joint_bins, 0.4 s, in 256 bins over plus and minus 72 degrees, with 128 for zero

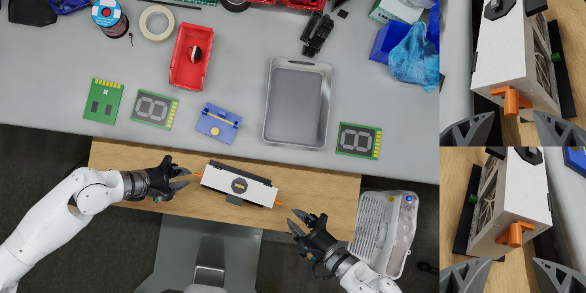R joints -72 36 35 -135 35 -22 12, 304 -208 45, 46 60 -65, 87 -16 47, 29. L joints -16 -8 31 -117 -31 -8 -42, 372 111 29, 22 -72 -66, -87 16 -47, 29. Camera 419 25 1004, 6 1 -100, 15 -99 0

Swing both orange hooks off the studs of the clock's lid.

123 113 135 130 125 141 127 95 132 120 130 129 129 129 137 93
